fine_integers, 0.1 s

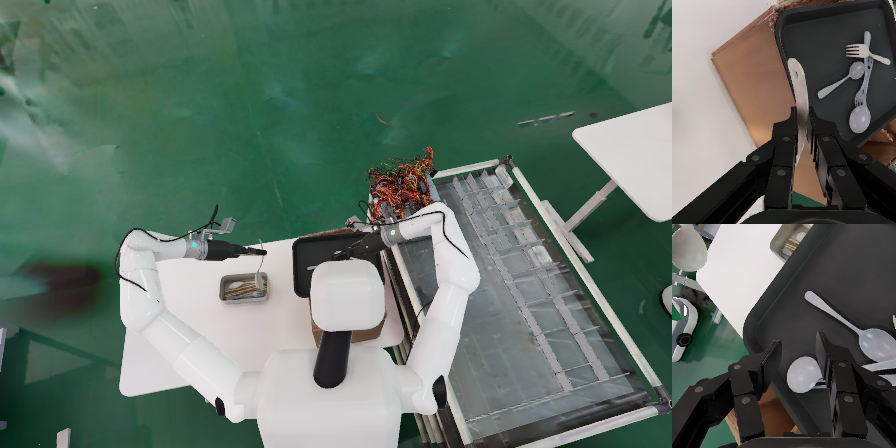R 471 -20 405, 1 76 -64, 64 -50 -58, 28. L 493 238 426, 29 -65 -70, -26 -76 60, 7. Camera -107 -27 1581, 52 0 -85, -3 -100 -2
47089,-2019,40507,-21632,-7781,-3747,2800,49332,23819,42554,23906,-1875,4729,735

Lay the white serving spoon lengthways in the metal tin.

47519,-3038,40008,-22105,-8761,-3872,2816,49585,25628,41657,24567,-2759,4967,0
